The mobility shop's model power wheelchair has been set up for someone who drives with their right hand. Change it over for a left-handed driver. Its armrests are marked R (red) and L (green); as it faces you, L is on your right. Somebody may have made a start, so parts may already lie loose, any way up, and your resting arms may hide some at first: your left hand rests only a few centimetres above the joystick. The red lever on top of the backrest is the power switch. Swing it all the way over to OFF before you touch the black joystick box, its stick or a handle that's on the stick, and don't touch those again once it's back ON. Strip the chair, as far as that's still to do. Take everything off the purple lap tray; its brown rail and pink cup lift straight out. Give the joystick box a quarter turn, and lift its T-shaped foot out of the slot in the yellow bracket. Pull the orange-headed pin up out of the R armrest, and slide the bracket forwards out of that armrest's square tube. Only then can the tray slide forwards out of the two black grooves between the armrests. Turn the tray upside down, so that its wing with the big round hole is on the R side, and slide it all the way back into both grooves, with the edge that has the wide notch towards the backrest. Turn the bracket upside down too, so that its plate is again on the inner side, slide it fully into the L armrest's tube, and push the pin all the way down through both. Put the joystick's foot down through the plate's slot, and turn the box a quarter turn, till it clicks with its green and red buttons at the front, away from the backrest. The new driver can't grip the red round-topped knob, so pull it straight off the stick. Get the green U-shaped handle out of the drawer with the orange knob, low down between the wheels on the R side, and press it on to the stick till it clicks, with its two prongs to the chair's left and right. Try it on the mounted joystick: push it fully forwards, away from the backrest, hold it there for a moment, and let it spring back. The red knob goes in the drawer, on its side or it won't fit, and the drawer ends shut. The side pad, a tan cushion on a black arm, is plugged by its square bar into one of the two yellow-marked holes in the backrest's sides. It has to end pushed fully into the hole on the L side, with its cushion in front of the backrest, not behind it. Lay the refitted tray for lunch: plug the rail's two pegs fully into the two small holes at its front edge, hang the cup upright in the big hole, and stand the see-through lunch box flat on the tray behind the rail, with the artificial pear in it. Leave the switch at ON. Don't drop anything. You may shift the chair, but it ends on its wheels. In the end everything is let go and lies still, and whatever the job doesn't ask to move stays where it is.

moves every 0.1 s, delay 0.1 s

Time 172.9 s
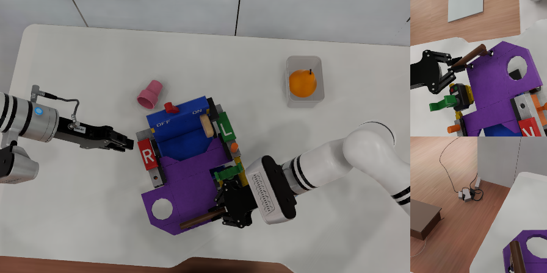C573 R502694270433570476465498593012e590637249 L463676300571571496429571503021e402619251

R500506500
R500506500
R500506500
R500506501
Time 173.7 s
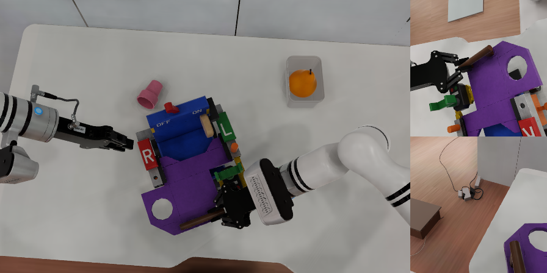C573 R502698270433570476465498593012e589639248 L463676300571571497429571503021e402619251

R500500500
hold
hold
hold
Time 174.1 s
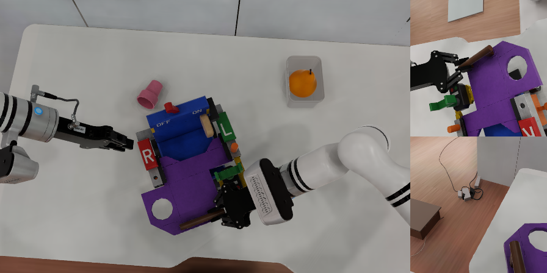C573 R502698270433570476465498594012e589639248 L463676300571571497429571503021e402619251

R500500500500500500514 L497505506496495501540
R500500500500500500514 L494510512493489503540
R500500500500500500512 L488521524487478505527
L483530534482469505508
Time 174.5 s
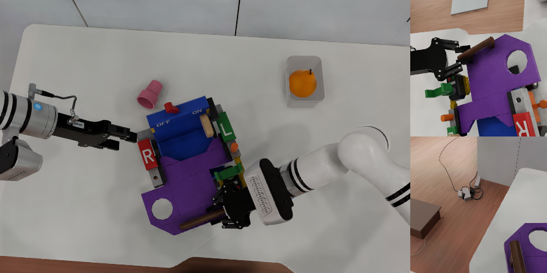C573 R502698270433570476465498594023e589639248 L461679304569573500428568487056e403619252

R504496502 L480536539481464505500
R508492503 L480536541481462504500
R518482507 L483535539481459502500
R525475509 L487534537482457501500
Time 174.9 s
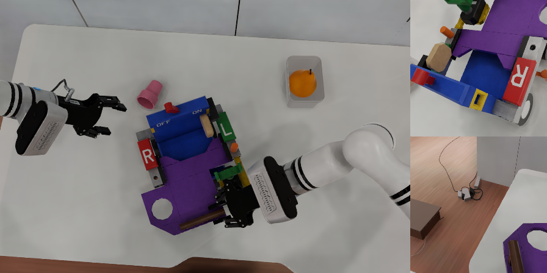C573 R504696271433570476465498594024e591637248 L452693321560579514448552433060e409620257

R534479519500504499500 L493530529483457499500
R540486525500509499500 L498526524485457497500
R545498533499515498500 L505520516487458495500
R547506536499518498500 L509517510488457494500
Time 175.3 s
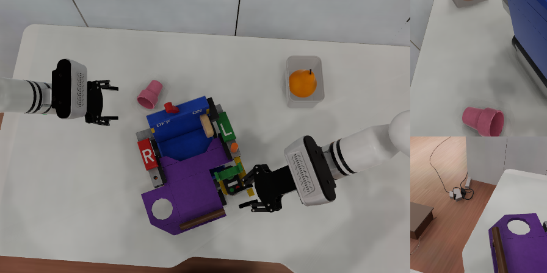C573 R518688279431570482473498596024e598632247 L449705333547583530507530405060e412623258

R546508537499519499500 L513512504491461494500
R527505521499511500500 L512506500496477497500
R526505520499511500500 L512504500497478497500e500511491
R517502514500508501500 L508503501497480496500e502511493
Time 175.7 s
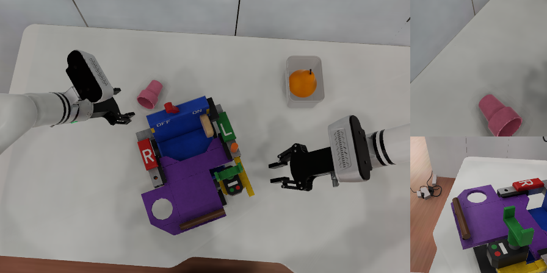C573 R533691291430571496494500600024e603630243 L453709335535585540557515419060e409627253

R516503512500506500500 L517504498498477494500
R512501511500505501500 L518505499496464490500
R509501508500504500500 L519504498498472492500
R504500503 L514503498500483495500
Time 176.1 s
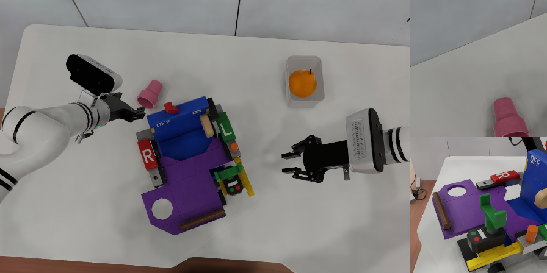C573 R539692296429570502503500600024e604630242 L457710335525584548587503450060e411632250

L507502499500493498500
L505501499
L503500500
L502500500
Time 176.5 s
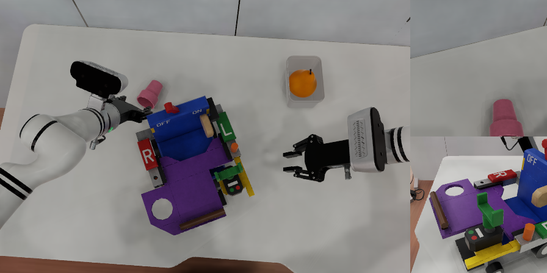C573 R539692296429570503504500600024e604630242 L460711334522583551592500460060e413636249

hold
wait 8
L501504502
L502508505
L505516509
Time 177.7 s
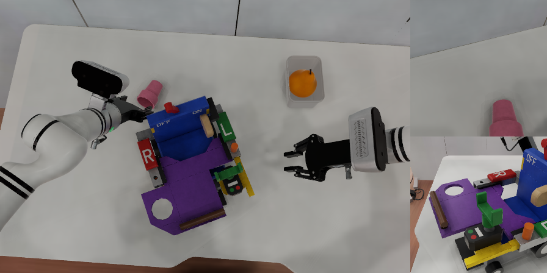C573 R539692296429571503504500600025e604630242 L460712335522583551592500460060e415636250

L507523513500501499500
L508525513
L508524513
L508518510
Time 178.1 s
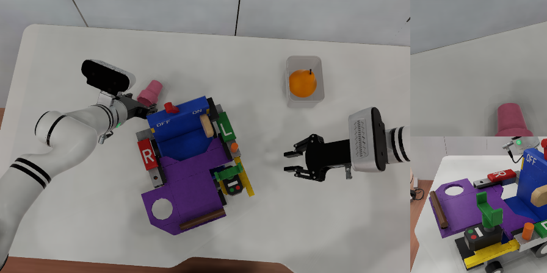C573 R539692296429571503504500600025e604630242 L462721340523583551591500459060e421637253

L507513508
L504505505
L502501501
L501500500500500500460
